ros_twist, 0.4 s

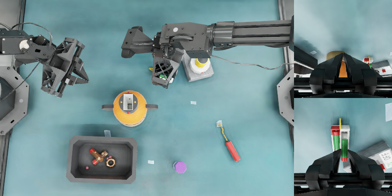R 90 -46 46, -4 -11 -99, 94 -35 1, 12. L 49 201 84, -15 -43 -89, 93 -38 3, 0. Camera -151 35 781, 20 -2 -98, 0 -100 2

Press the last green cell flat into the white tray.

right_twist: {linear: {x: 0.000, y: 0.000, z: -0.010}, angular: {x: 0.01, y: 0.00, z: 0.00}}
right_gripper: {position: 0.000}
left_twist: {linear: {x: 0.000, y: -0.001, z: -0.001}, angular: {x: 0.00, y: 0.00, z: -0.01}}
left_gripper: {position: 0.000}
